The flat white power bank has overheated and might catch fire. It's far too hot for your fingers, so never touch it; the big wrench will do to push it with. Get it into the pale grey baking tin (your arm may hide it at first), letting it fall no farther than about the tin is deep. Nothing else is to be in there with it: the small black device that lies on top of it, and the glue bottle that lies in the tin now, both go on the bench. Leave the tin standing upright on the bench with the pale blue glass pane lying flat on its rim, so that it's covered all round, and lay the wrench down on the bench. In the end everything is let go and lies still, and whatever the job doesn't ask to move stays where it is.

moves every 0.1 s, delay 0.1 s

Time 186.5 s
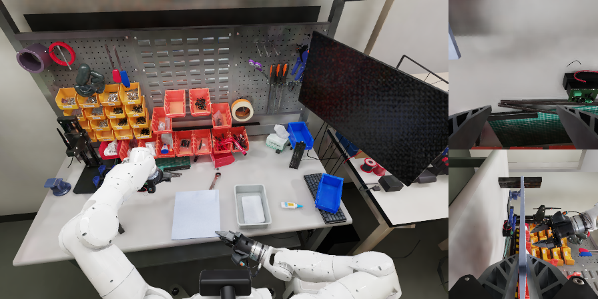C545 R493737365410500543501400501007e615689303 L421728425498592539400500496066e412639318

R575501522500503499494
R575500522500504500494
R575500521501504500494
R574501520
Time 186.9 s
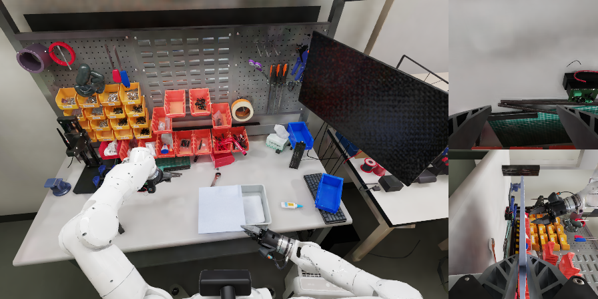C545 R521737372410500544500400501007e620689284 L421728425498592539400500496066e412639318

R571500519
R568500519
R552503515
R539506513
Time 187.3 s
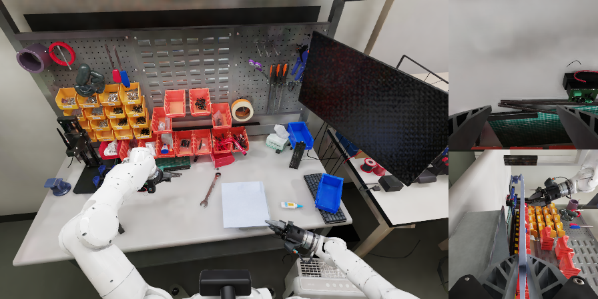C545 R548737378411500545500400500007e620690280 L421728425498592539400500496066e412639318

R522512508
R514519507
R505522503
R501520502
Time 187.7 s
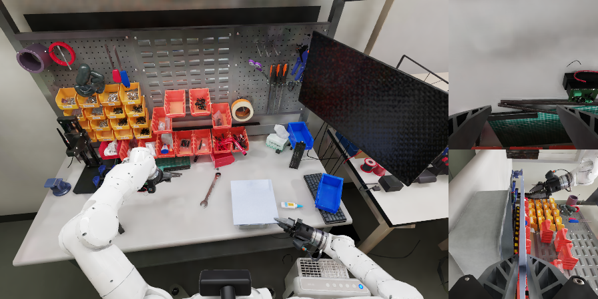C545 R556741381411499546500400498007e620689286 L421728425498592539400500496066e412639318

R499513501
R500507500
R501503500
R502502501
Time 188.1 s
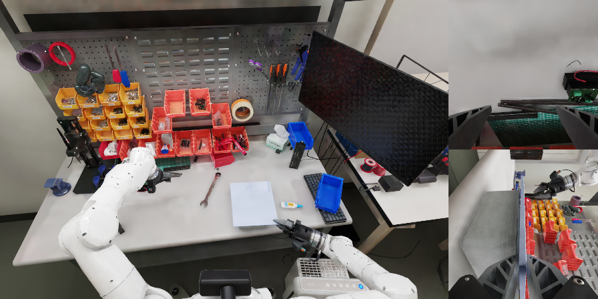C545 R556744381411500545500400499007e619689290 L421728425498592539400500496066e412639318

R501502501
R501502500
R501502500
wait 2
R500501500499500500520
R500501500499500500520
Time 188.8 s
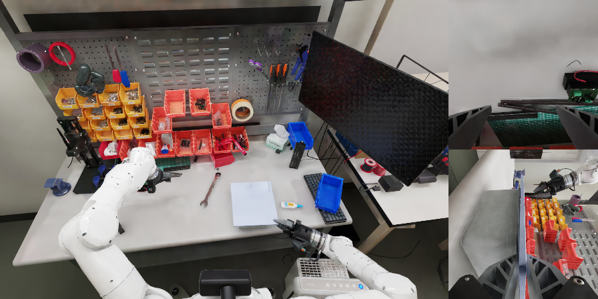C545 R556744382411500546500400500008e619689290 L421728425498592539400500496066e412639318

R500501499500499500515
hold
R500502499
hold
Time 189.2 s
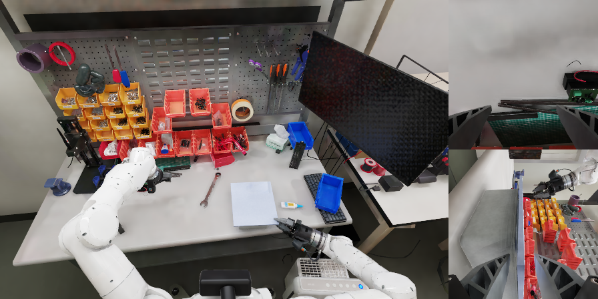C545 R556744382411499545500400500025e619689291 L421728425498592539400500496066e412639318

hold
R504500497
R508500495
R521500489
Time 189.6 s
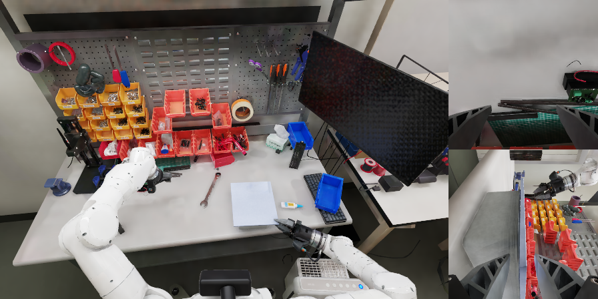C545 R557745381411500545500400500025e619689290 L421728425498592539400500496066e412639318

R530499483
R535500482
R534499482
R526499487
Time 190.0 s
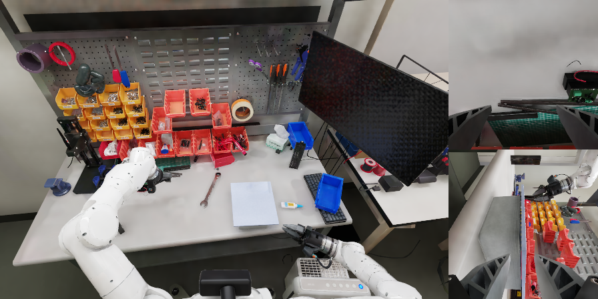C545 R567745374410500544500400500025e620690285 L421728425498592539400500496066e412639318

R518499493
R508498498
R503499500
hold
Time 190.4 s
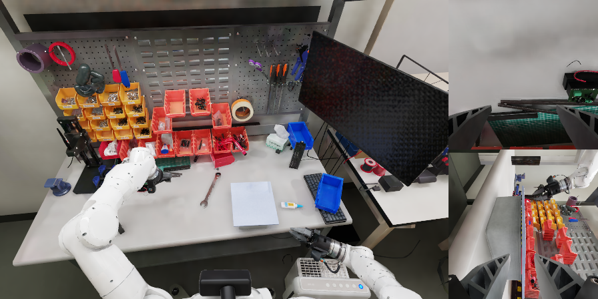C545 R573745371411500545500400500025e620690282 L421728425498592539400500496066e412639318

hold
hold
hold
hold
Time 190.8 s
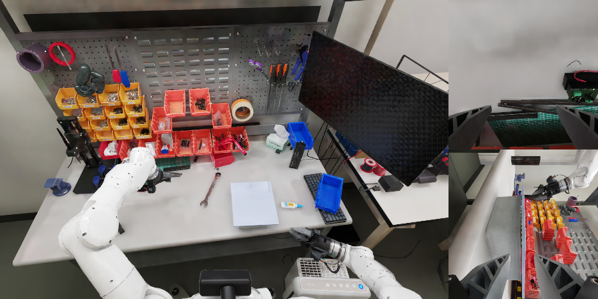C545 R573745371411500545500400500025e620690282 L421728425498592539400500496066e412639318

hold
hold
hold
hold
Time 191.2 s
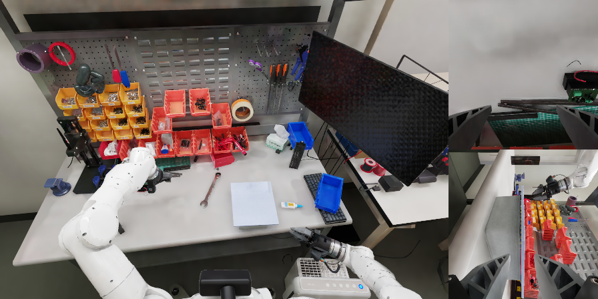C545 R573745371411500545500400500025e620690282 L421728425498592539400500496066e412639318

hold
hold
hold
hold
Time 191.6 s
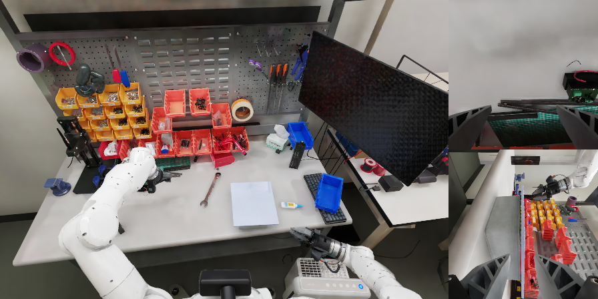C545 R573745371411500545500400500025e620690282 L421728425498592539400500496066e412639318

done
